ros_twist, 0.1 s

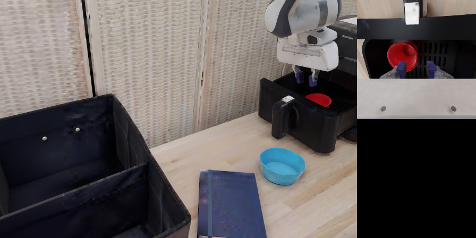R 464 -315 175, -18 -16 -97, 98 -9 -17, 37. Camera -88 508 551, 73 -47 -50, -54 -84 2

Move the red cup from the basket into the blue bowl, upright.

twist: {linear: {x: -0.040, y: -0.038, z: -0.182}, angular: {x: 0.01, y: -0.04, z: -0.02}}
gripper: {position: 0.036}
